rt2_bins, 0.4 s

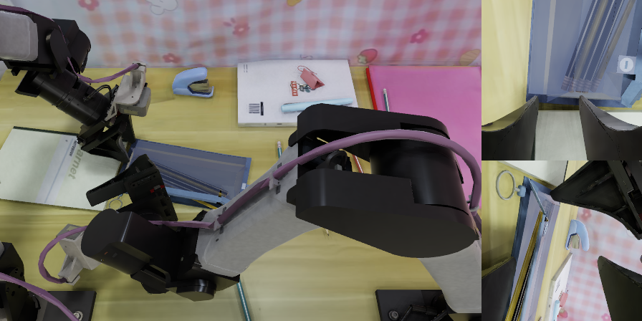R 197 141 50, 82 45 -35, 31 17 94, 86. L 291 196 23, -6 -65 -76, -100 10 0, 42. Camera -141 -5 590, 58 0 -82, 0 -100 0

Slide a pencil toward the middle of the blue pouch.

0 125 112 132 132 126 128 0 128 128 128 128 128 128 132
